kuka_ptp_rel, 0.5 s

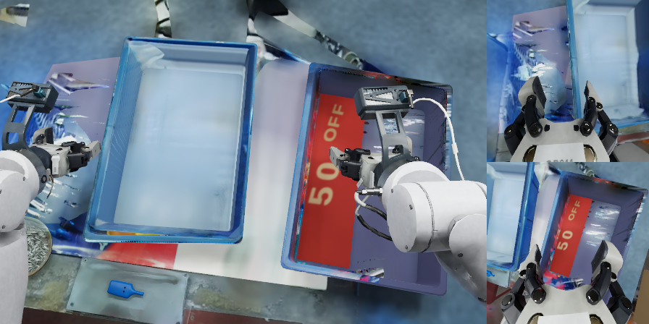R joints -50 -49 51 -120 -55 46 87, 488 -162 188, 67 11 -74, 8 -99 -8, 98. L joints 75 -70 -94 -99 56 -7 -76, 536 314 130, 65 -20 -74, -16 -98 12, 77. Camera 178 32 891, 39 -1 -92, -2 -100 0

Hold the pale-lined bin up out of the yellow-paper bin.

R: PTP_REL {A1 15.00, A2 -9.63, A3 -15.07, A4 16.81, A5 5.67, A6 8.64, A7 -0.02}
R: GRIP(73.3)
L: PTP_REL {A1 -17.14, A2 -0.61, A3 8.94, A4 20.28, A5 -1.95, A6 5.22, A7 -1.86}
L: GRIP(45.8)
